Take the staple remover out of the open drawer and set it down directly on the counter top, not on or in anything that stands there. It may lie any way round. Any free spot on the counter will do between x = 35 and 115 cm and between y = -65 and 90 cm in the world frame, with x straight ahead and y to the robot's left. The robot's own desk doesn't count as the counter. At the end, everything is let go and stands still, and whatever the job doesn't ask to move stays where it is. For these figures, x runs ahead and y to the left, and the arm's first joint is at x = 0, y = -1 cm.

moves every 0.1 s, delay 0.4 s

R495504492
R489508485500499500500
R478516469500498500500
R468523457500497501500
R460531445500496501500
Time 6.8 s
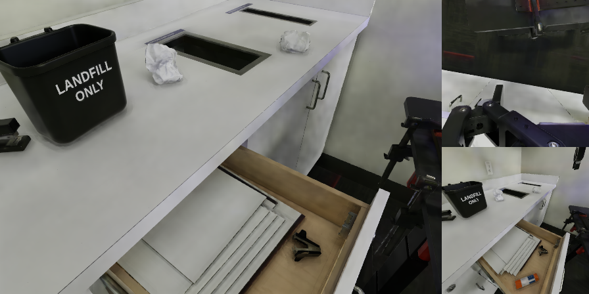C541 R589534405520598491455501411087e663427338

R457535440500495501500
R456538438500495501494
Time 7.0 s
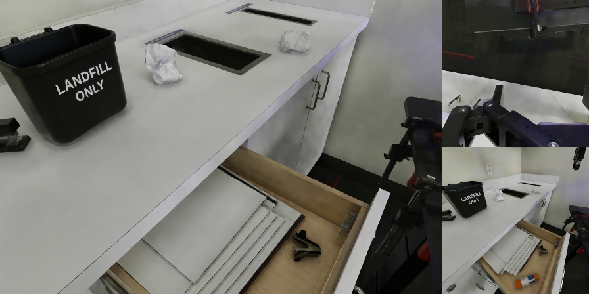C541 R589535403520598491456501410087e663427338

R456539438500494501494
R456540439500494501494
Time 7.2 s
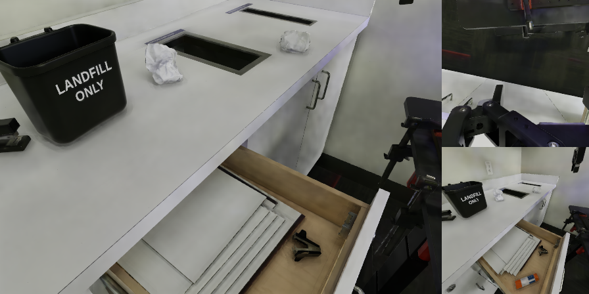C541 R584538397520598491458501409087e662427338

R456541440499493500500
R457542441499493500500
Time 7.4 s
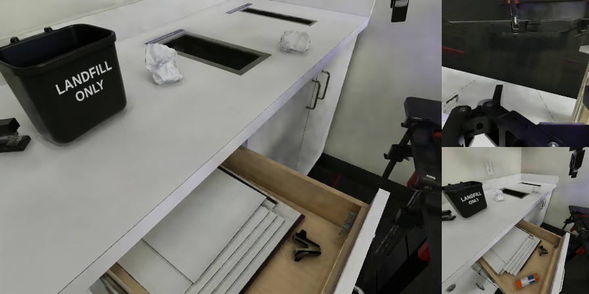C541 R578543388520598492462501408086e659426339

R456544441499493500500
R455545442499494500495
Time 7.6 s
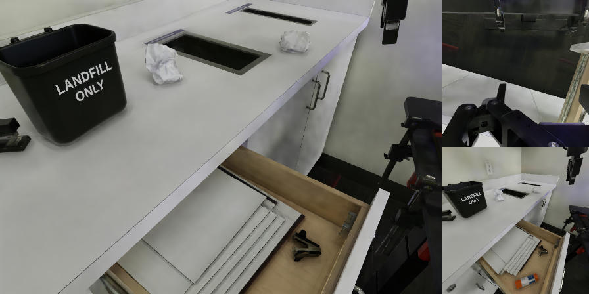C541 R571548379520598494466501406081e655426340

R453546442499494500495
R453548443499494500495
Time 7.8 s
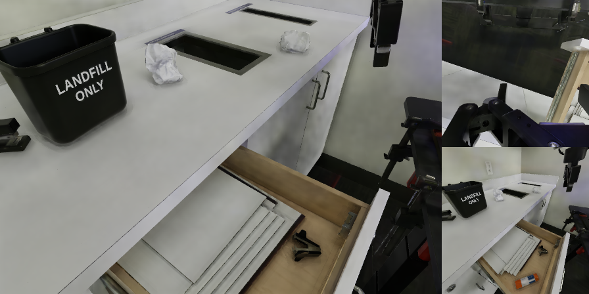C541 R566554370520598495470501405079e649425341

R453551444499494500500
R454555446498495499500
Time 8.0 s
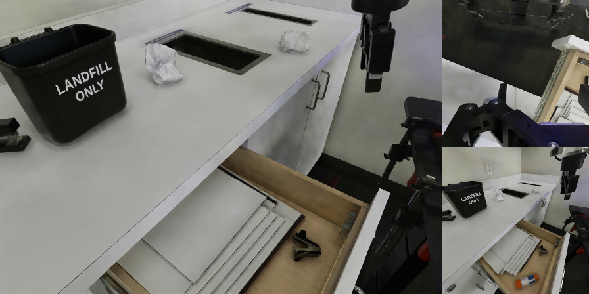C541 R560560361520598496475501403079e642426342

R455558447499495499500
R456563452499497499500
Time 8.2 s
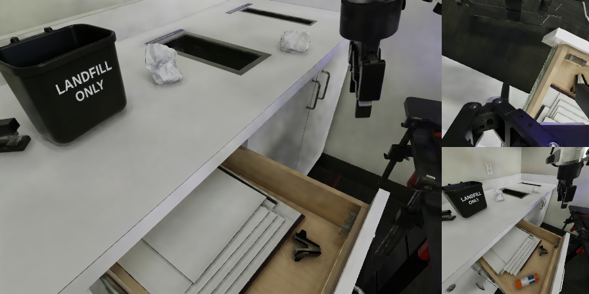C541 R555567352520598497480501402074e633427343

R458567455500497499500
R464566464
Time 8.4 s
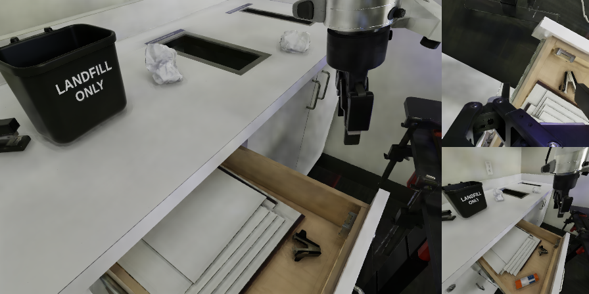C541 R549574344520598498484501401073e624429343

R469564471
R477545483
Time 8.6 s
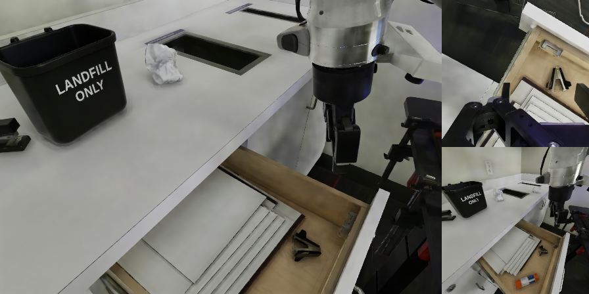C541 R544582336520598497487500401073e614433343

R483526492
R487510499
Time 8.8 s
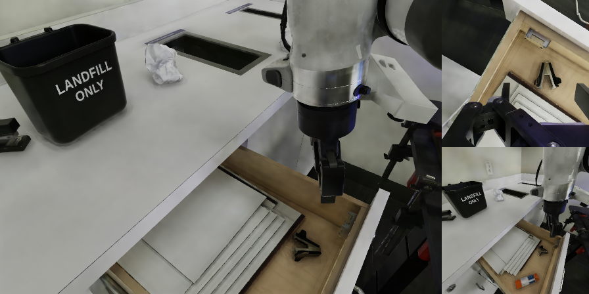C541 R539591329521598497488499401073e603438342

R489501502
R492498503
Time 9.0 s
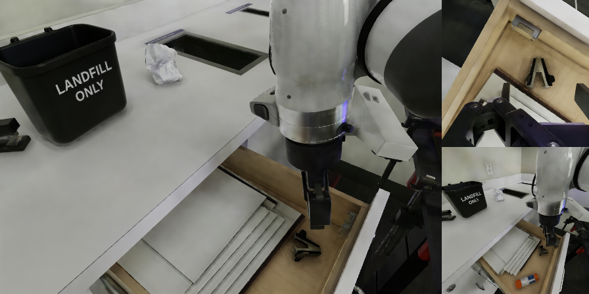C541 R536600324522598496489499401073e595444341

R494498503
R497499502
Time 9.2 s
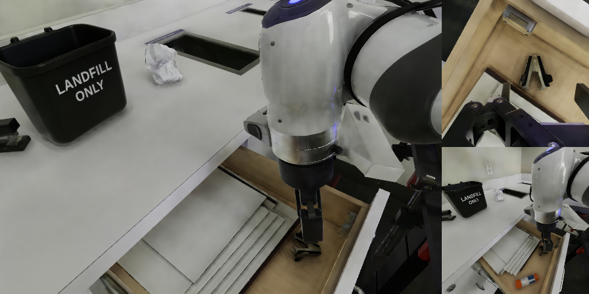C541 R535604323522597496489498401073e591447341

hold
hold
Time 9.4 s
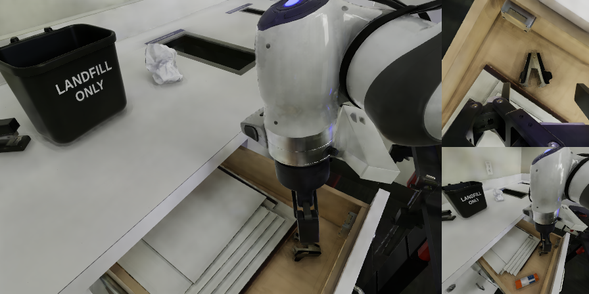C541 R534604323522597496489498401073e590448341

hold
hold
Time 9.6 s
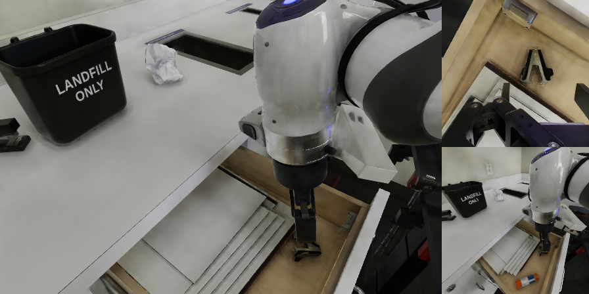C541 R533604323521598497489499401073e590448341

hold
hold
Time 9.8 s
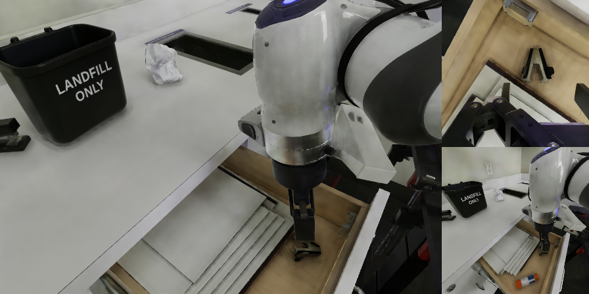C541 R532604323521598497489500401073e590448341

R502512499500500500495
R503523497500501500495
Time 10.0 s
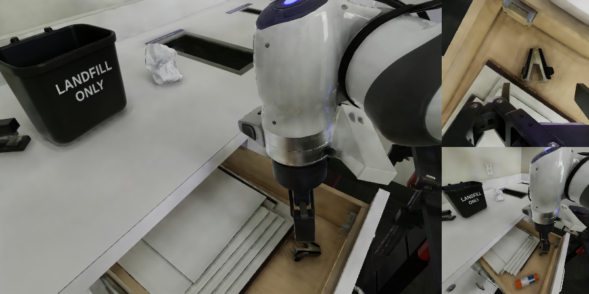C541 R532604323521598498489500401073e590448340

R506537496500501500495
R507547495
R506546496
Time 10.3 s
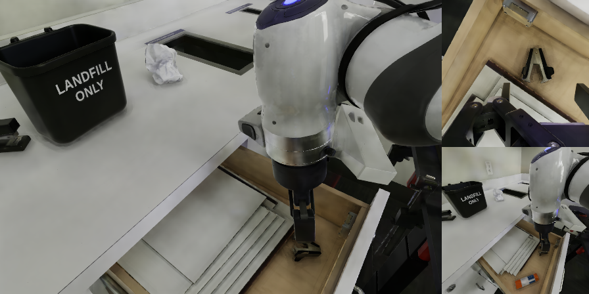C541 R533604323521598498489500401072e590448340

R504541497
R501530498
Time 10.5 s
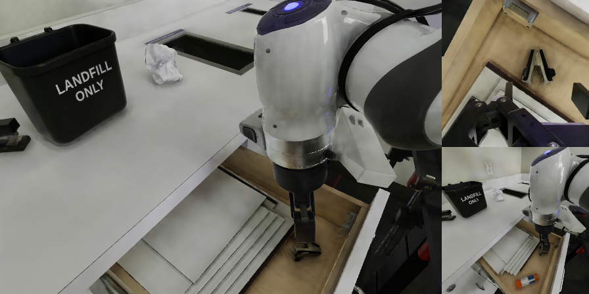C541 R533606323521598498488501401068e589449340

R499521498
R497512498
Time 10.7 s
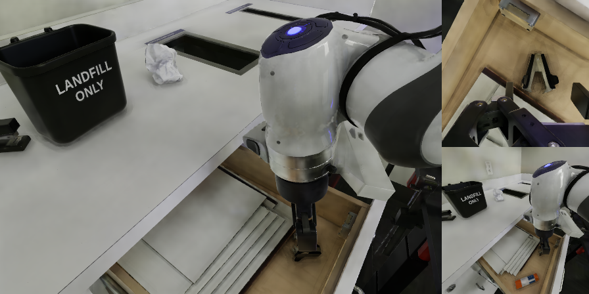C541 R535613323522598498488501401066e586453339

R497507498
R497504499
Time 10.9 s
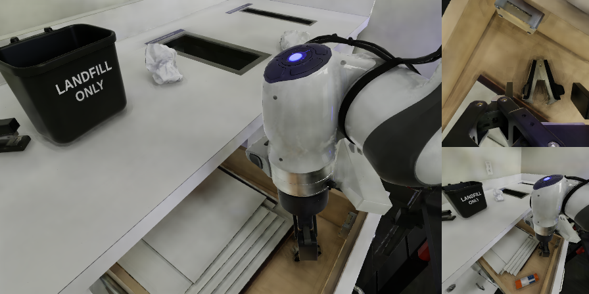C541 R536618322522598498488501401066e583456339

R498504499
R498503499499501501460
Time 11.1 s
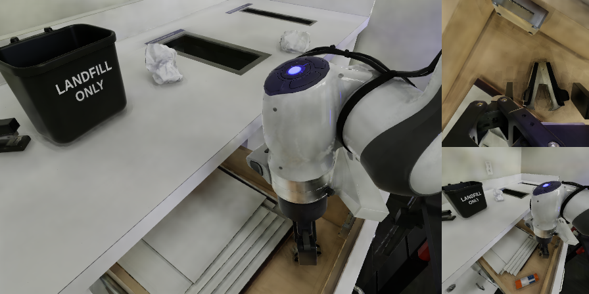C541 R537621322522598498488501401066e581459339

R498503499499501501460
R498503499499501501460
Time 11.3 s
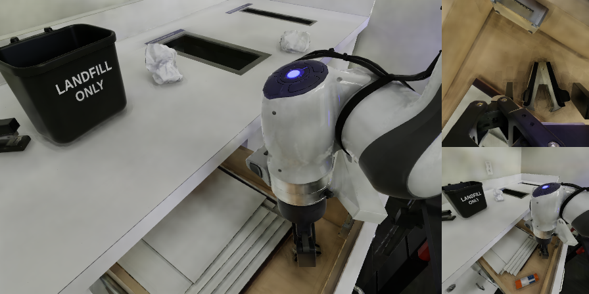C541 R537622322522598498488501401066e581459339

R498503499499500501460
R499503499500500501460
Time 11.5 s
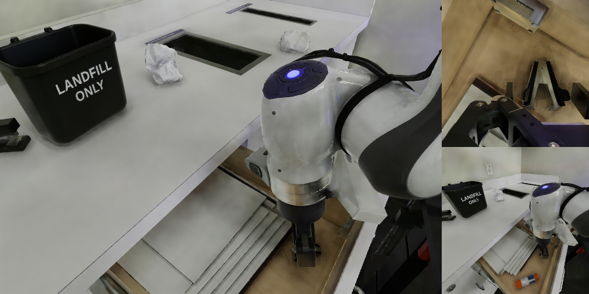C541 R536622322522598498488501401065e581459339

R500503499500500500464
R501503500500500500472
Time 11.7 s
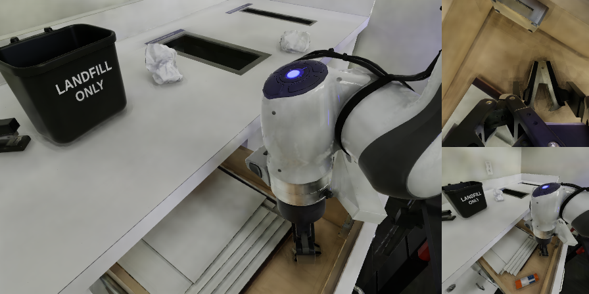C541 R536622322522598498488501401049e581459339

R501503500500500500472
R501503500500500500472
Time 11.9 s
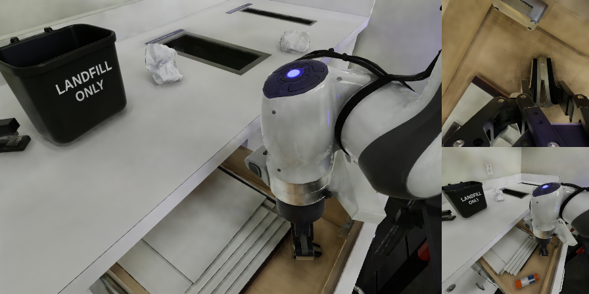C541 R536622322521598498488500401031e581459339

R501503500
R501503500
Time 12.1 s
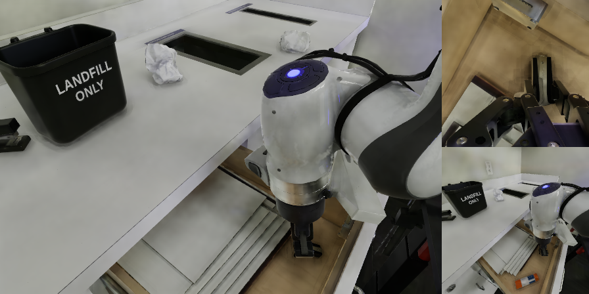C541 R536622322521598498488500401028e581459339

R501503500
R501492500
R500480500
R498458502
R496437505
R494419510
R495410514
R494410520
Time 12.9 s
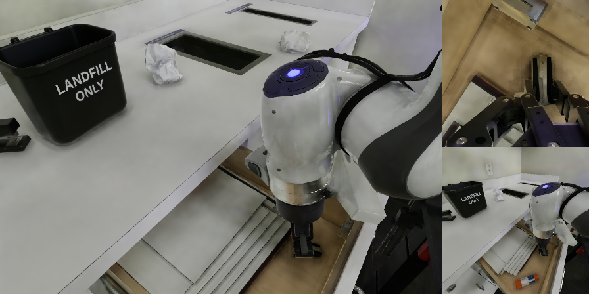C541 R535621322521598498488500401028e581459339

R493414524
R491426526497499498490
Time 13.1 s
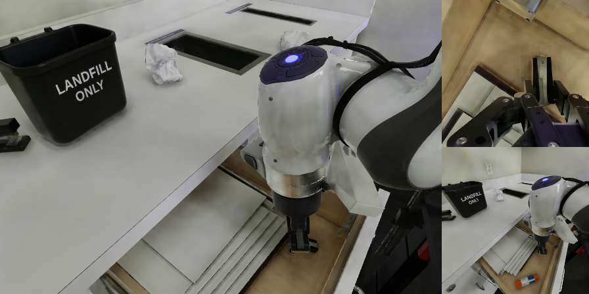C541 R532616323519598498488501401028e584455339

R487435525496499497490
R492455515496499497490
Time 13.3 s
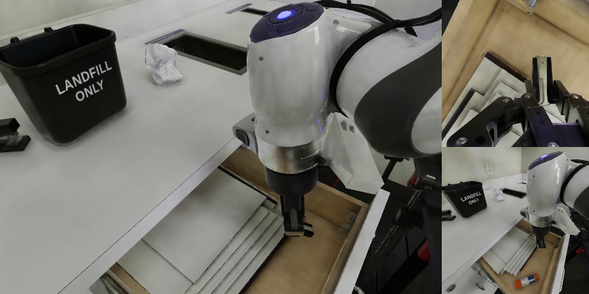C541 R529605325519598499487502401028e589449340

R499472506496498497490
R505484498496498497490
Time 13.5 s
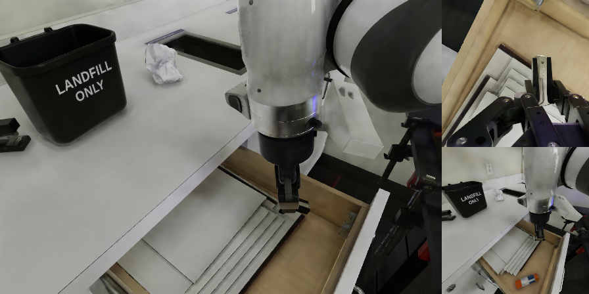C541 R526593329519598500486503401028e595444341

R508490494496498497490
R508490494496498497490
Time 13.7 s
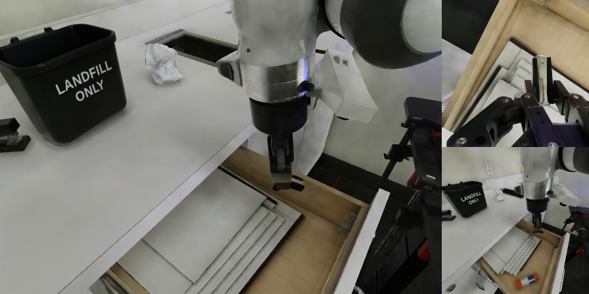C541 R523585334518598500486503401028e599441343

R508490494496498497490
R506490496497498498490
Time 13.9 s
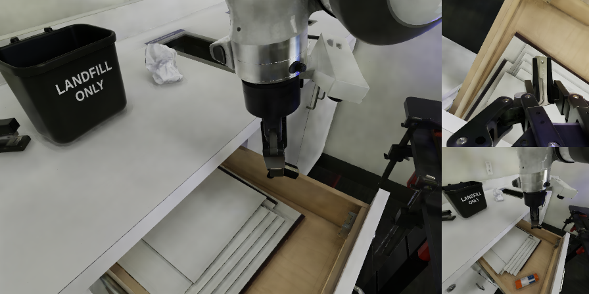C541 R521582336518598500486503401028e600440343

R504490498
R502493500
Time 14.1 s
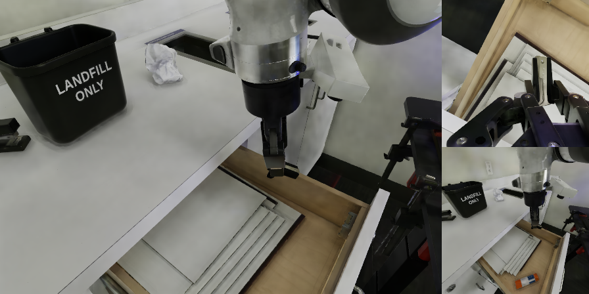C541 R521582335519598500486503401028e600440343

R502496501
hold
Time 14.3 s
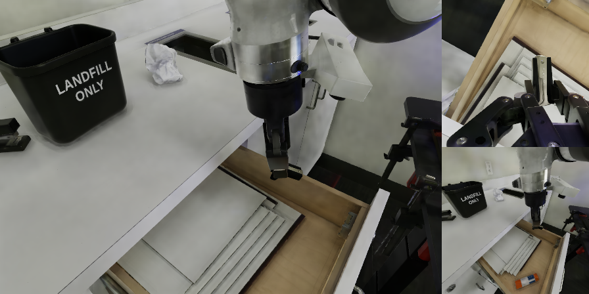C541 R522582334520598499487501401028e600440343

R502502501
R502502500
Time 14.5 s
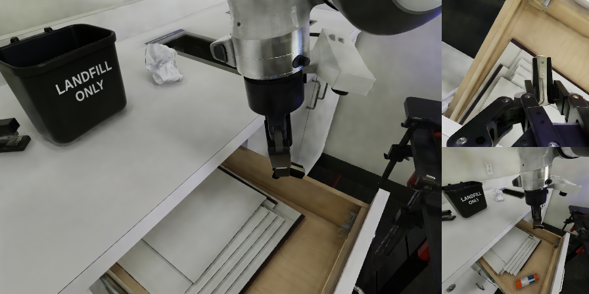C541 R523580334521598498488500401028e601439343

R502502500
R502502500
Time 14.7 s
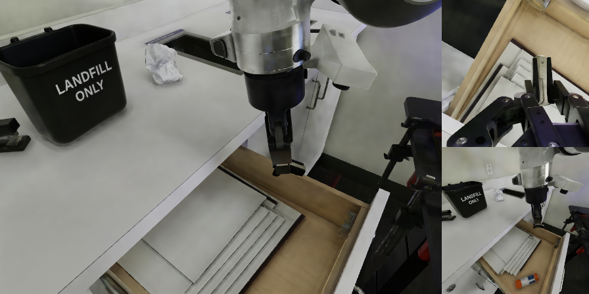C541 R523579334521598497488500401028e601439344

R501502500
hold
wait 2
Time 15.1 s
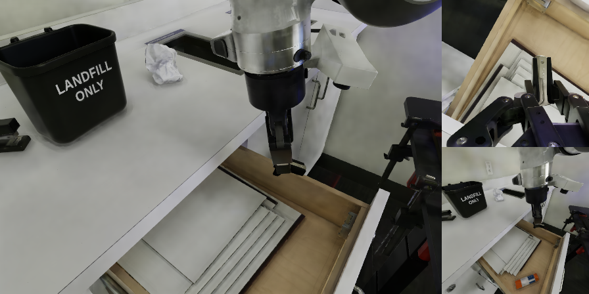C541 R523579334521598497488500401028e602439344

hold
hold
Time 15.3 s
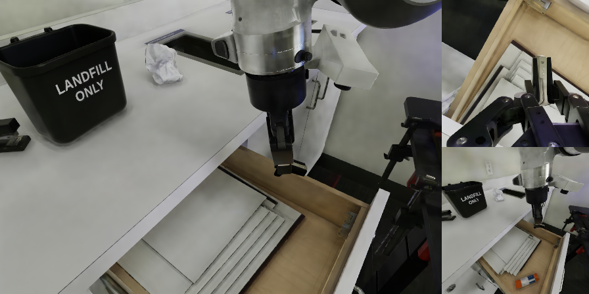C541 R523580334521598497488500401028e602439344

hold
hold
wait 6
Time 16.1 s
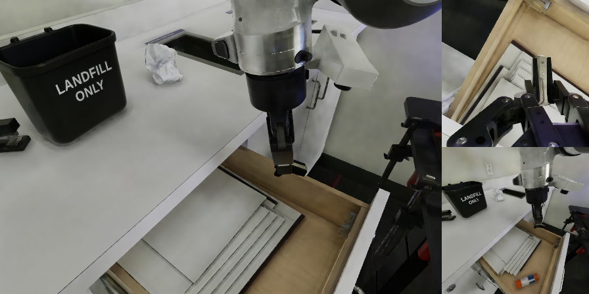C541 R523580334521598497488500401028e602439344

R493494506
R487488512
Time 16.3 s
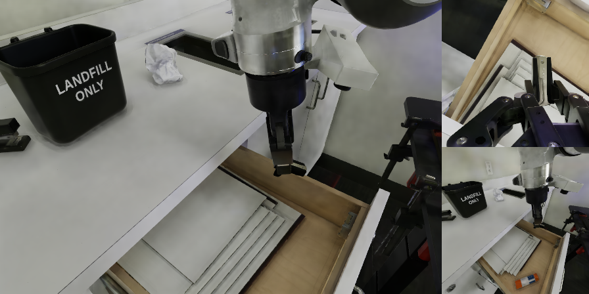C541 R523580334521598497488500401028e602439344

R472480527
R460475539
R449476551
R443482556500499497490
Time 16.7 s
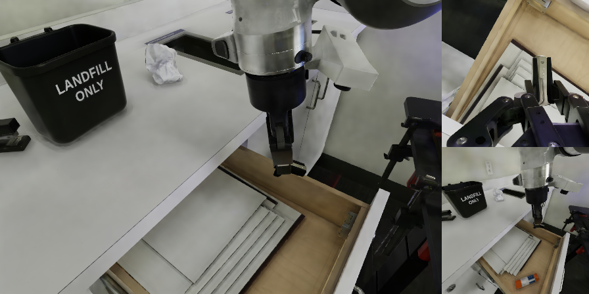C541 R523579334520598497488500401028e602439344

R438493558500499496490
R436503558500498496490
